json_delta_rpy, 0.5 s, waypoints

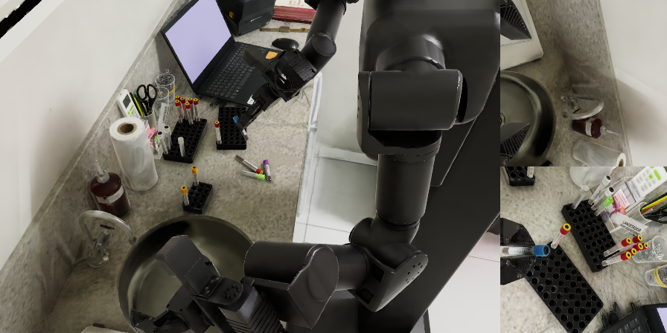R 336 -157 104, 53 3 -84, -37 -89 -27, 11. L 376 442 241, 76 -31 -58, -38 -92 -1, 103. Camera 145 741 932, 12 -66 -74, -98 -18 0

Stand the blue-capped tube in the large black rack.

{"right": {"position": {"x": 58.5, "y": -63.0, "z": -3.5}, "rotation": {"roll": -22.1, "pitch": -25.9, "yaw": 10.0}, "grip": 0.00}}
